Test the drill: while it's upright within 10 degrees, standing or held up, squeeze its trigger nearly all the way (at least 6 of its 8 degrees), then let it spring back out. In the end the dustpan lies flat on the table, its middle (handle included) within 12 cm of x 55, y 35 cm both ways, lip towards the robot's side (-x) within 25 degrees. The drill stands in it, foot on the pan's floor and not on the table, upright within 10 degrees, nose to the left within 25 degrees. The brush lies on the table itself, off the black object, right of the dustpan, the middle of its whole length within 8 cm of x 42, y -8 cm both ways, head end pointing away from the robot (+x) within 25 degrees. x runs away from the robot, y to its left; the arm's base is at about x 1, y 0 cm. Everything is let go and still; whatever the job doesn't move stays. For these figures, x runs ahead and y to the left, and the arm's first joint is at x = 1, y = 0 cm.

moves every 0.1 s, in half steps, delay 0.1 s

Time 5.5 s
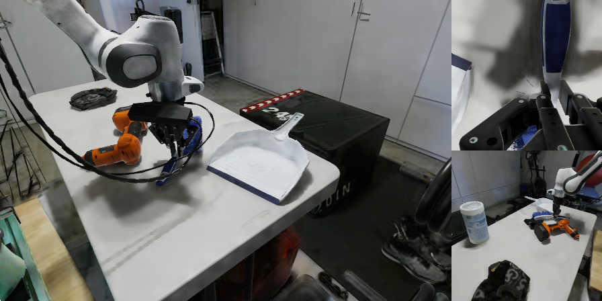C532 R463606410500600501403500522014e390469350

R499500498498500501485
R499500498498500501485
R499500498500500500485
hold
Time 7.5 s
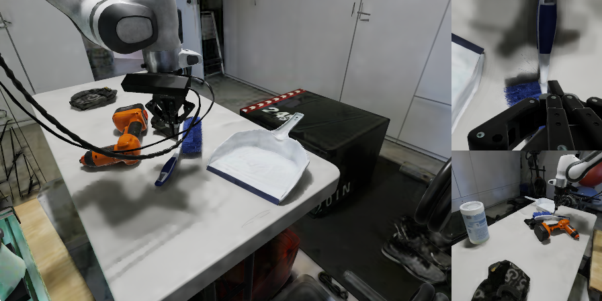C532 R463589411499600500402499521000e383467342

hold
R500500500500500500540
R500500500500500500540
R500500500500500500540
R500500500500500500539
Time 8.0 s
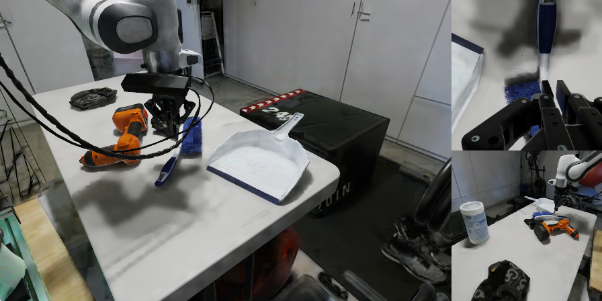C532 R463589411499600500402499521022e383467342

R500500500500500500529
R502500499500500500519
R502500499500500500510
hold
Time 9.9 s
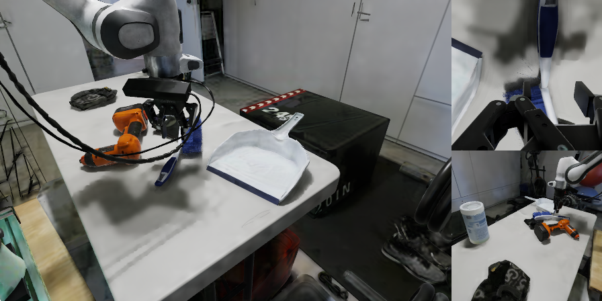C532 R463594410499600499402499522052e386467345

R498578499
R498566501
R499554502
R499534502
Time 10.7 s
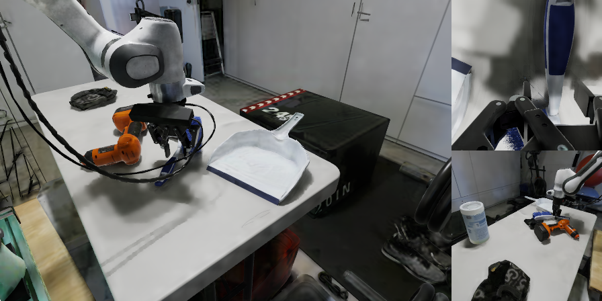C532 R463607409499600498402500522052e391470351

R496502501506504498500
R494502502
R493500498
R495498497
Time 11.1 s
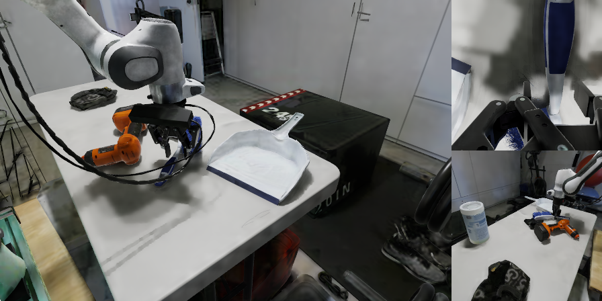C532 R463608409500600500403500524052e391470351

R498496499
R498494499
R498494499
R498496499
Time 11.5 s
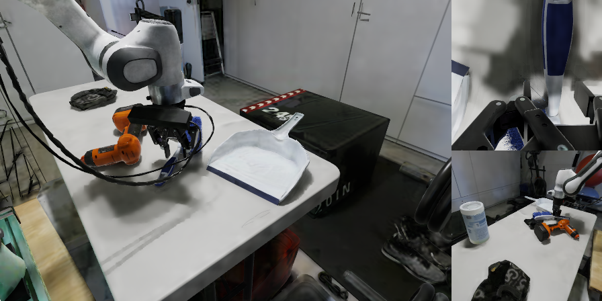C532 R463607409500600500403500524052e391470350

hold
hold
hold
hold
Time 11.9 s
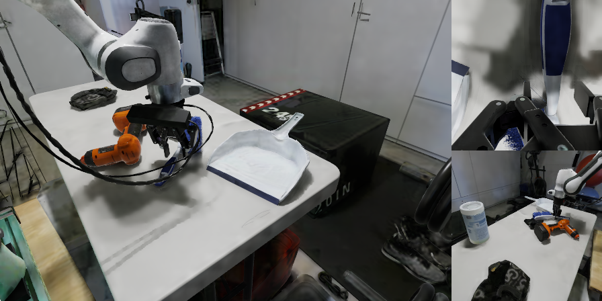C532 R463607409500600501403500524052e391469350

hold
R501500502498498501460
R501500502498498501460
R502500499498498501460
R502500499498500501461
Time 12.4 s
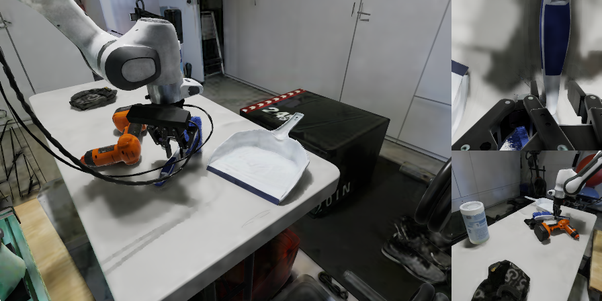C532 R462607409500600501403500524022e391469350

R502500499498500501472
R502500499498500501482
R502500499498500501485
R502500499498500501485
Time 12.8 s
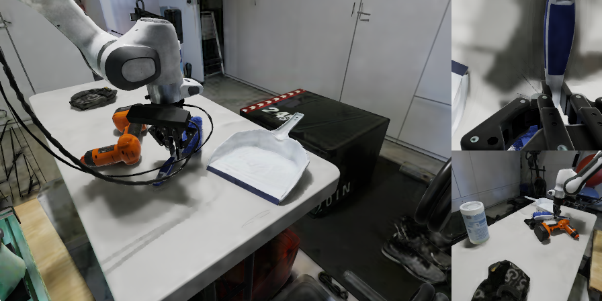C532 R462607409500600501403500524015e390469350

R502500499498500501485
hold
hold
hold
hold
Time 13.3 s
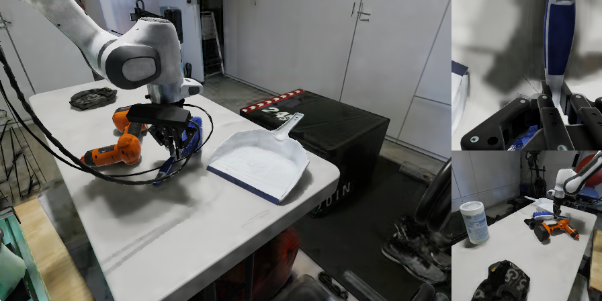C532 R462607409499600500403499523015e390469350

R504480501
R504458501
R502426501
R502398501
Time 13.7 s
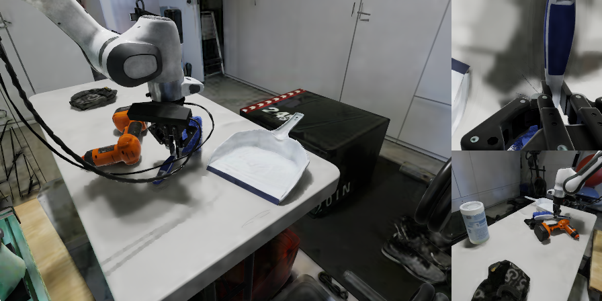C532 R463603410499600499403499522015e389468348

R499398498
R499408496
R496440493
R498468492
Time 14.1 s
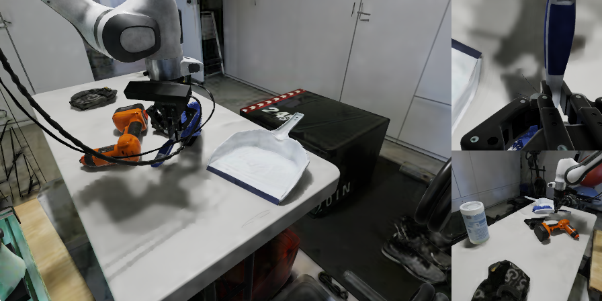C532 R463591410499600499402499522015e385467344

R498488494
R499496496
R499496496
R499496496
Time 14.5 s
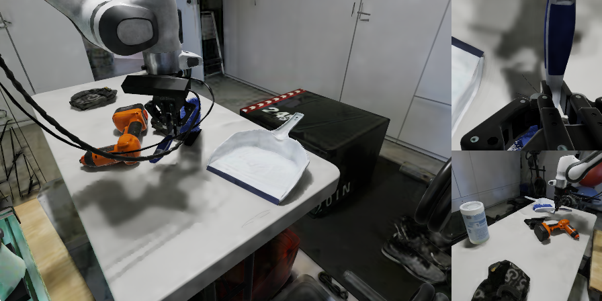C532 R463590410499600499403499522015e384467343

R499496496
R499496496
R498496499
R498498499
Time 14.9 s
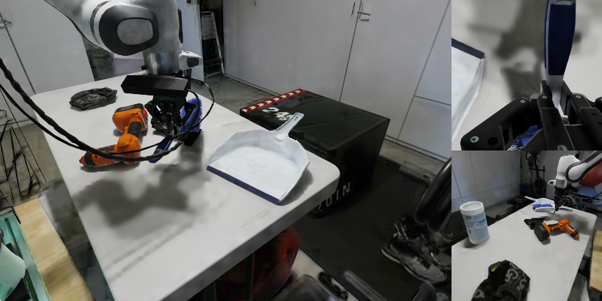C532 R463590410499600499403500524015e383467343

R496498499
R498500499
hold
hold
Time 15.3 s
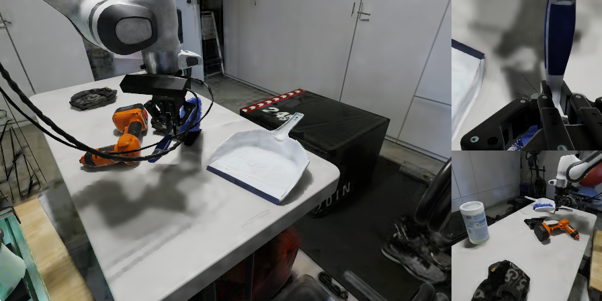C532 R463589409499600500403500524015e383466342

hold
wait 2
R490498486499508498490
R480496468499518498490
R458490435501536498490
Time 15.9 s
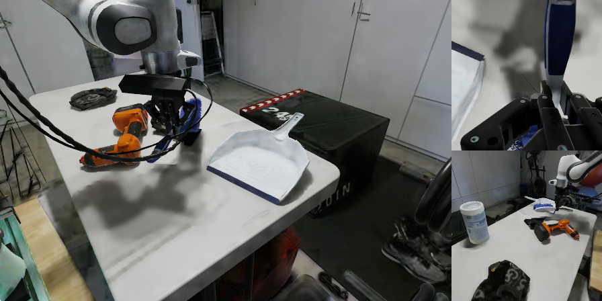C532 R462590408499600499404500527014e381466340

R441484407501552498490
R425490382503564497490
R415496369503570497490
R419520382503564497490
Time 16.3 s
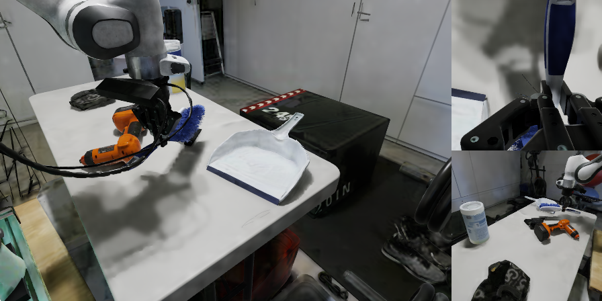C532 R452590391499600498418500557015e371466331

R428540400503554497490
R452562437503536497490
R473580466501522498490
R490578486501510498490
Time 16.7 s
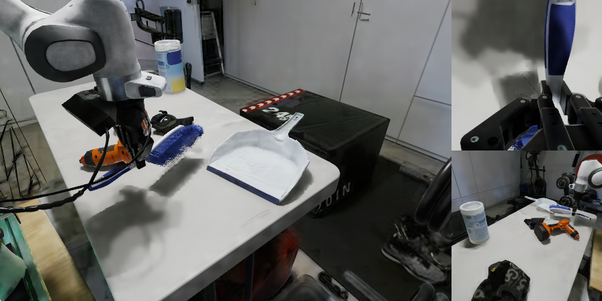C532 R445596381500600500429500571015e365466325

R499572496
R506560500
R509550503
R512534505
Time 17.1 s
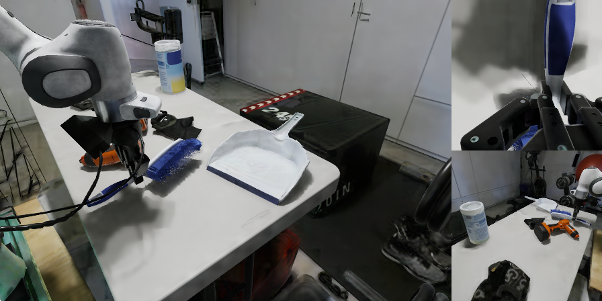C532 R443605380501600500430500572014e368465328

R510520505
R510512505498502501537
R510506505498502501537
R507506504498502501536
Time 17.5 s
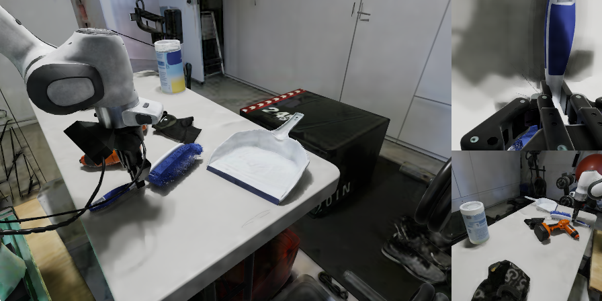C532 R443607380501600500430500572024e370465330

R507506504498502501527
R507506504498500501517
R507506504498500501507
R507504502
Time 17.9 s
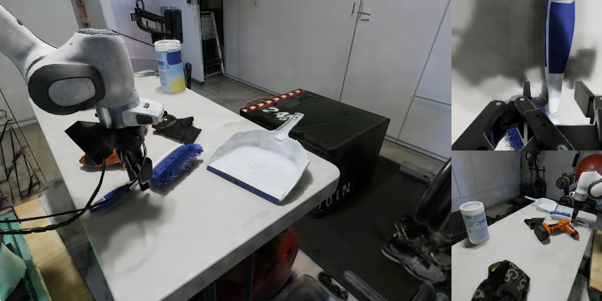C532 R444608381500600500431500572052e371465331

R504502501
hold
hold
hold
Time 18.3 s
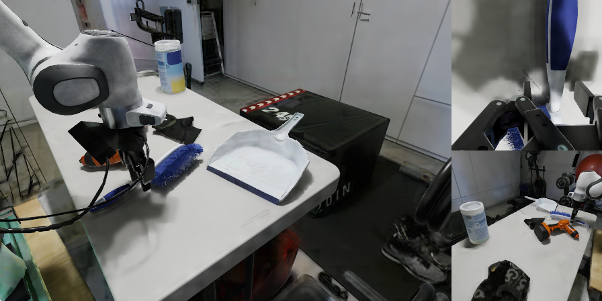C532 R445608381500600499431501572051e372465331

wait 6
R498476499
R498454499
R493410506502496499536
R488374514504492499536
R469366551509470495534
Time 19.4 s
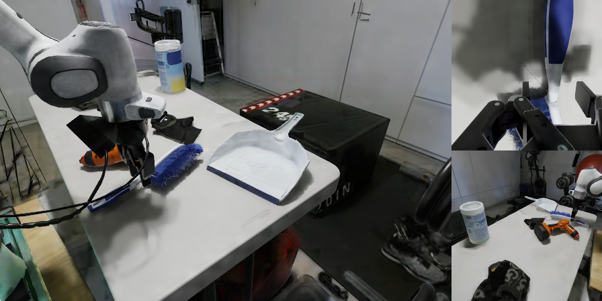C532 R445598383501600500430501571069e365466325

R450372584515448494523
R429396617516428491514
R417418635518418490500
R412444647517414489500
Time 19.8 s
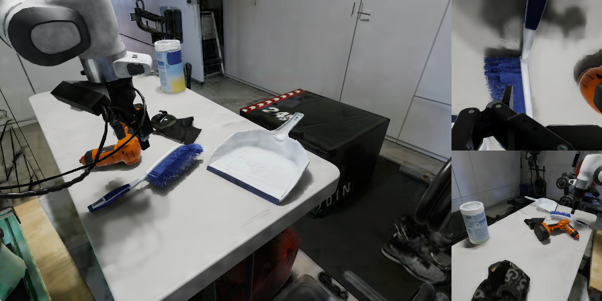C532 R440583396508599507414503550087e358468317

R414460651517410487500
R419482656516410483500
R424500658515410481500
R443534636512428486500
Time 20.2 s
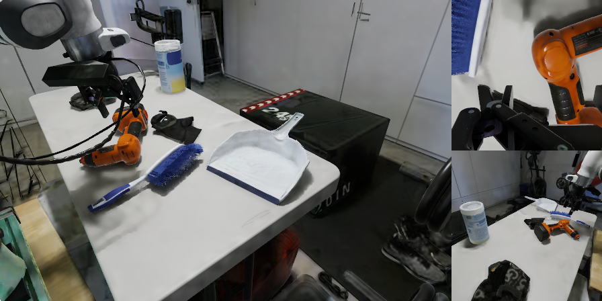C532 R427577420514597521401513505087e361468316

R462562611507444489500
R485574575503466497500
R498574551500480500500
R504552534499488502500
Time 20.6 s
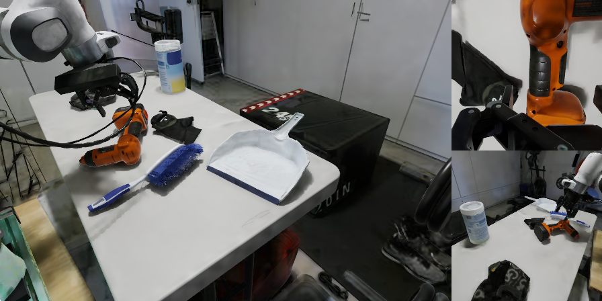C532 R423585430514596525402517490087e366466323

R503530524499492502500
R500514521501492502500
R499504517501492502500
R496502514501494502500
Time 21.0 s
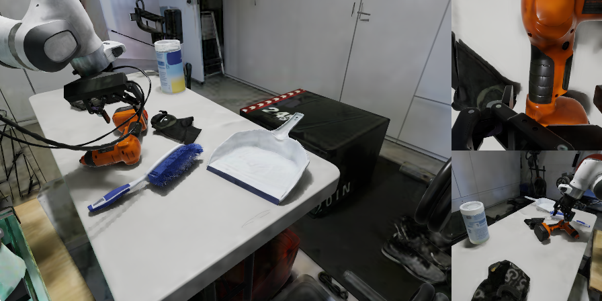C532 R424588431514596524402517489087e369465328

R495504512501494504500
R497504509
R498506507
R501504504
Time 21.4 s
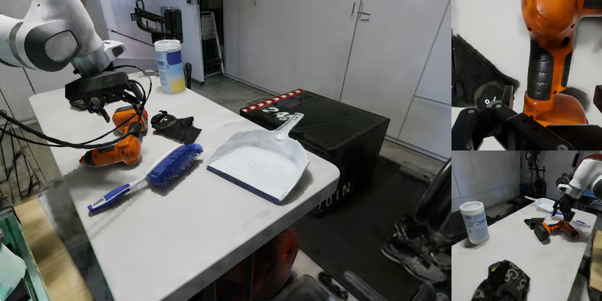C532 R423588433512596525402516486087e370465329

hold
hold
hold
hold
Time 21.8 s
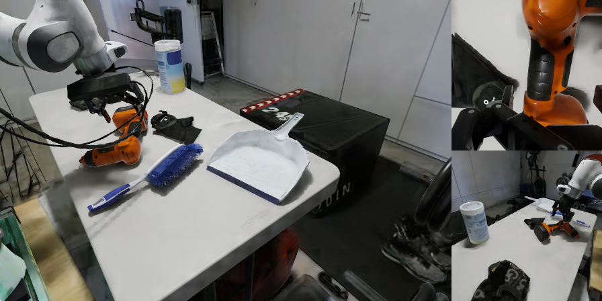C532 R424589433512596525402515486087e371465330

hold
R502514506
R504528513
R508546519
R508560521
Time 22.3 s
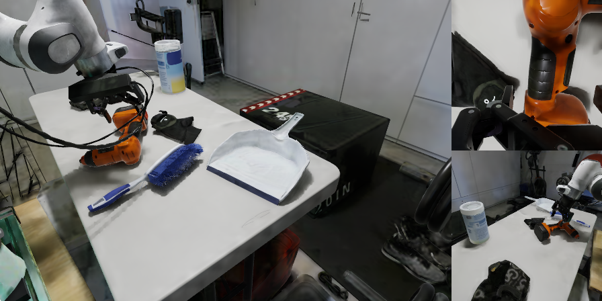C532 R424591434512596526402516486087e372465333

R508566521
R510564520
R510554518
R509546516
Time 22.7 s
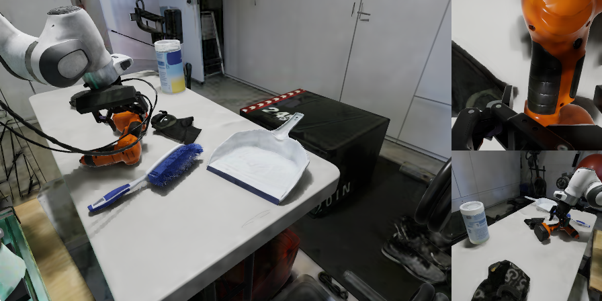C532 R425600436512596525402516486087e376466341

R506528513
R503516510
R502506506
R501500504
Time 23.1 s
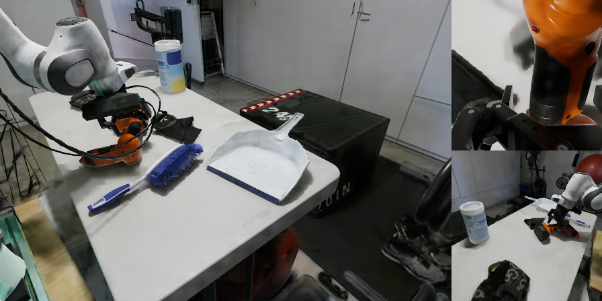C532 R426603438512596525402515486087e378467346

hold
hold
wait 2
R498500501500498500460
R498500501500498500460
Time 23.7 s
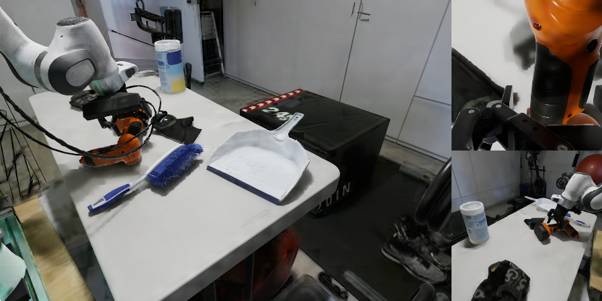C532 R426603438512596525402516486079e378467346

R500500500500500500460
R500500500500500500460
R500500500500500500460
R501500498500500500460
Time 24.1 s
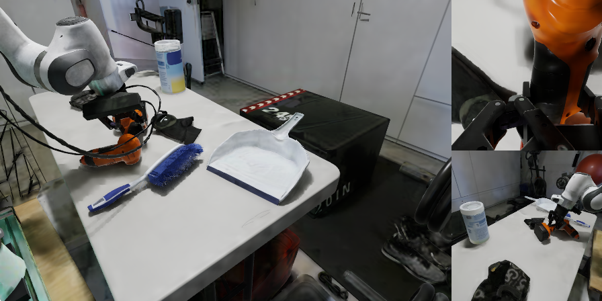C532 R425603438512596525402516485052e378467346

R501500498500500500460
R501500498500500500460
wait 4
R501478498
R501456498
R493418492487500500490
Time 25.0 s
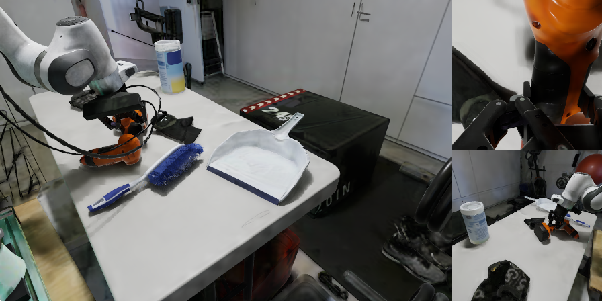C532 R426603438511596525402515485052e378466345

R486382488477500499490
R477362486460504497490
R471354488450508494460
R469364486441512492460
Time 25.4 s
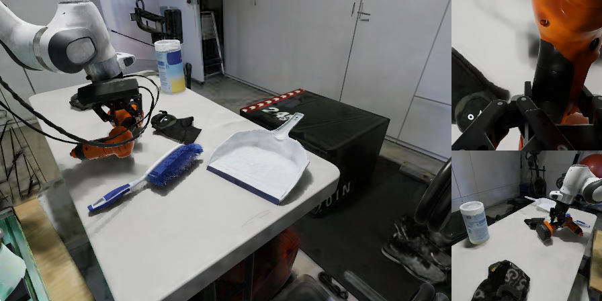C532 R421593435507599507402508481050e375466341

R471378486436514490460
R476398484434514488490
R480412487432514489490
R483428493430514488490
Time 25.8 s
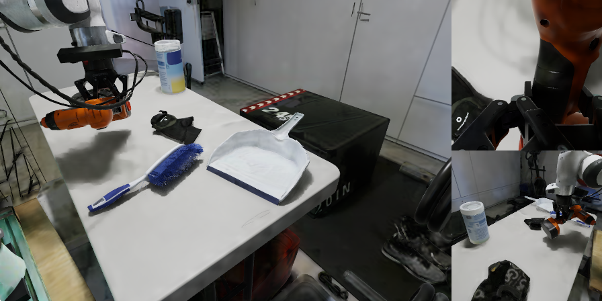C532 R413580430507596475402503482049e374466344

R482438497430514488490
R481448499427514486490
R479452500426512484490
R479460500426510482490
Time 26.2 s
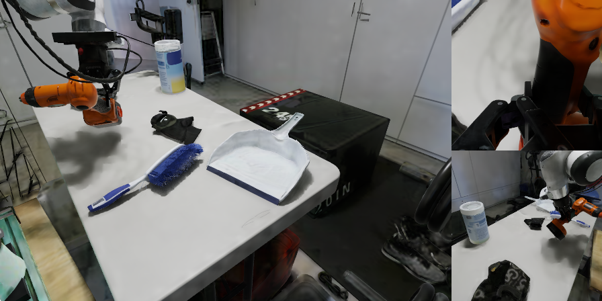C532 R407575426506582443401497486049e379471359

R479464498426510482490
R477470499426508482490
R476474497425508481490
R477476499427506480490
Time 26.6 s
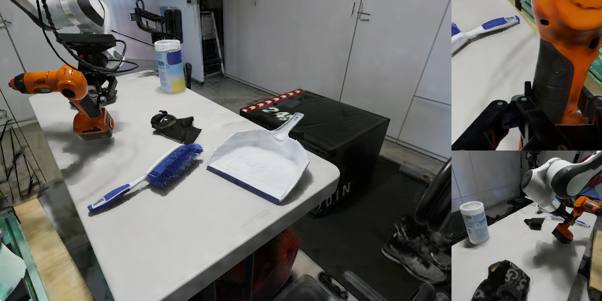C532 R401576423505557418401494490049e384481378

R477476499427506480490
R484470501438504481490
R489466503447502482490
R500458508464500484490
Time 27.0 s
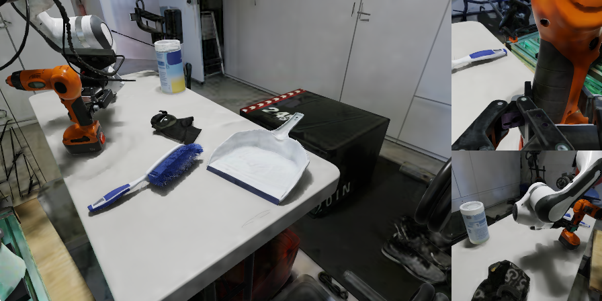C532 R396581421504527404400493494049e386495393

R507450510478500483490
R514444511487498483490
R513442509493498483490
R514442506493498483490
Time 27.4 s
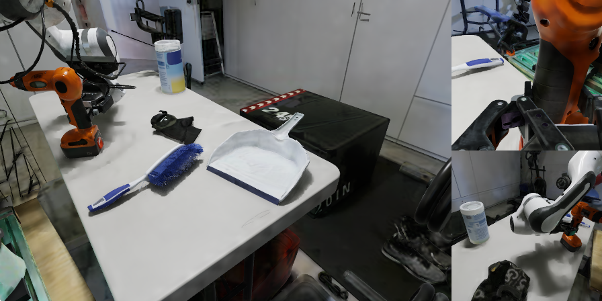C532 R396581422504522403400494494049e386500397

R511444503494498485490
R509450502492498488490
R505462496493498492490
R503476495496500495490
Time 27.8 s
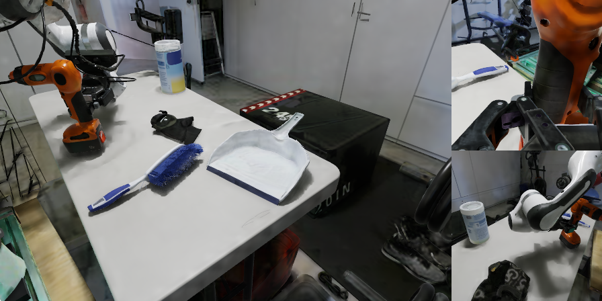C532 R397575423506520402400500494049e386500397

R500490494
R500498494
R500500494
R500500494
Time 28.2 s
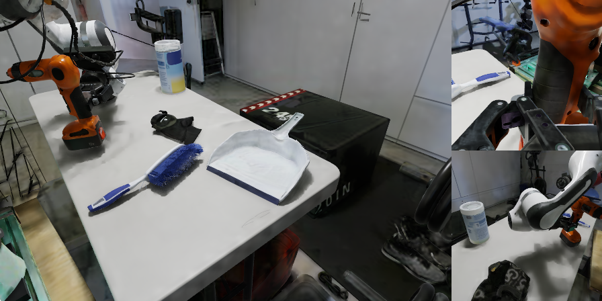C532 R397574423506519402400501494049e385499397

R500500494
R500500494
R500500494
R501500496
R501502496
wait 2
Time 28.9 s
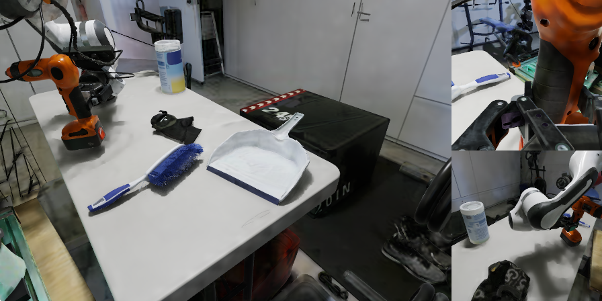C532 R397573422506518402400501494049e385499397

R501504502
R499504502
R499504502
R499504502
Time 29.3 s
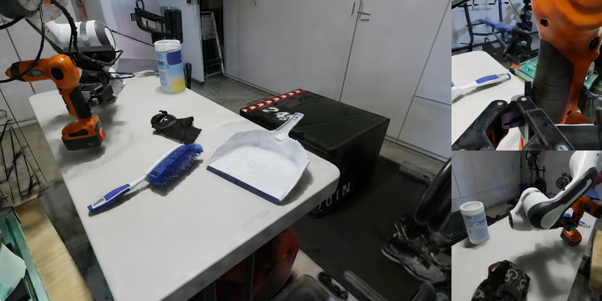C532 R397574422506519402400501494049e386499397

hold
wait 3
R498514501493500504490
R498528501485500505490
R499538502481500506490
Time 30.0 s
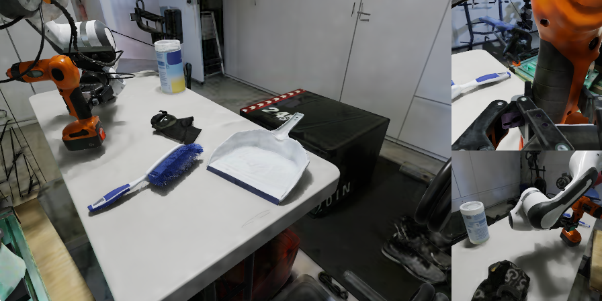C532 R397575422506518402400500494049e386500398

R499544502481502506490
R500540506483502505490
R499532511489502503490
R500518515492500502490
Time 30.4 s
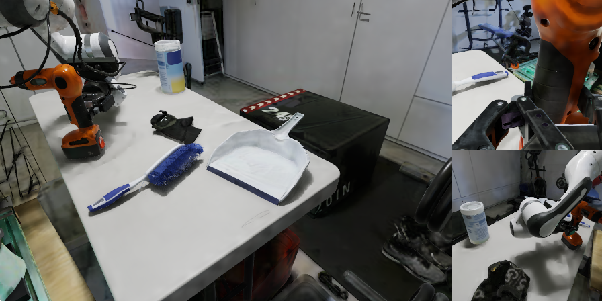C532 R397580420506512401400498494049e386503400

R501512516
R501512516
R501512516
R501512516496500501526
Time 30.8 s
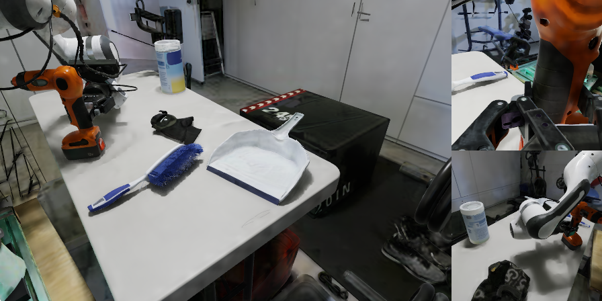C532 R397580420506512401400498494049e387505401

R500512515496500501526
R502512512498500499526
R501516510499500498520
R502516506501500498509
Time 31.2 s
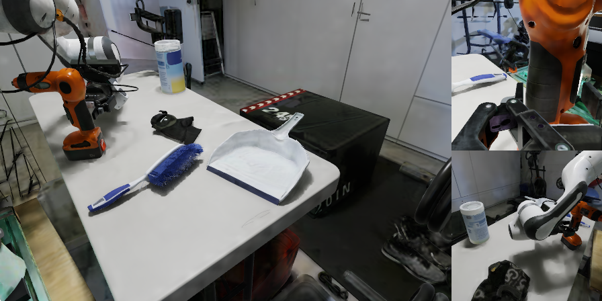C532 R397580422505509401400497495075e387507402

R502514501
R504510499
R503506497
R501504498
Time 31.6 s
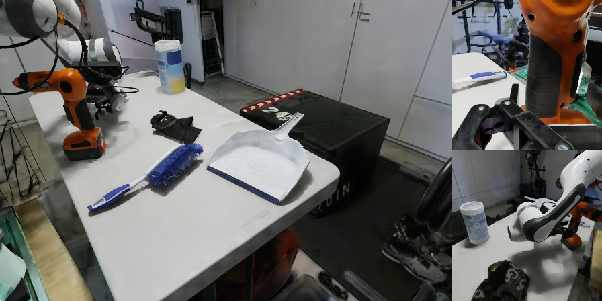C532 R397581422505509401400497495075e387508403

hold
hold
hold
hold
hold
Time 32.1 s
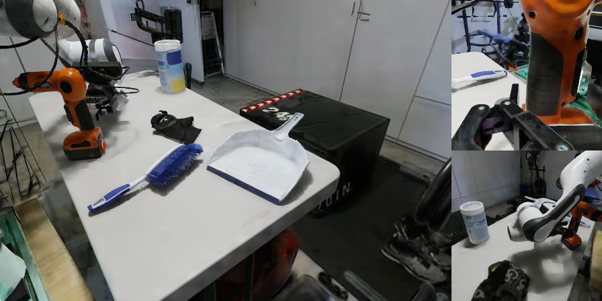C532 R397582423505510401400497495075e387508403

R501488498511498497500
R504476499522498496500
R503472497520498496500
R502472491513498496500
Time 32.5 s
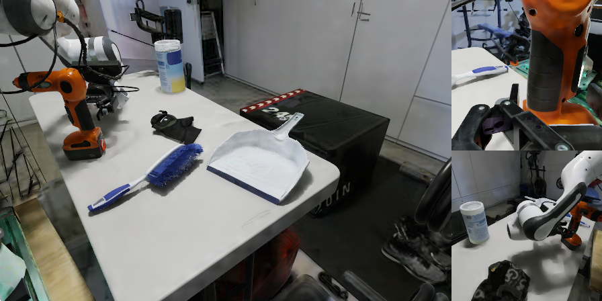C532 R397581424506517402400499494075e386506401

R500480487508498498500
R500494485
R500500485
R500502487
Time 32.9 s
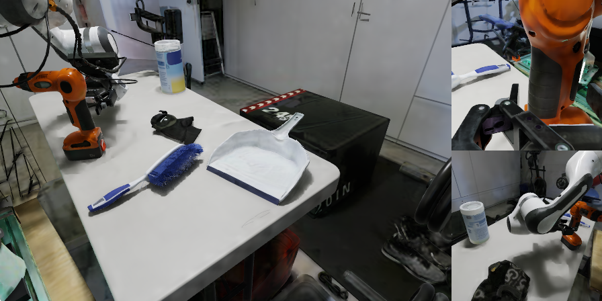C532 R397579423506519402400500493075e386502399

R501498489
R500496494
R501494498
R500496500
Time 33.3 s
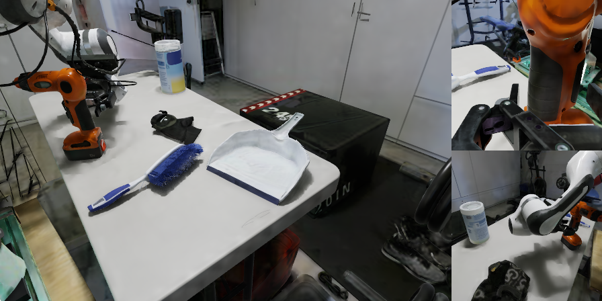C532 R397579422507519402400500493075e386501399

hold
hold
hold
hold
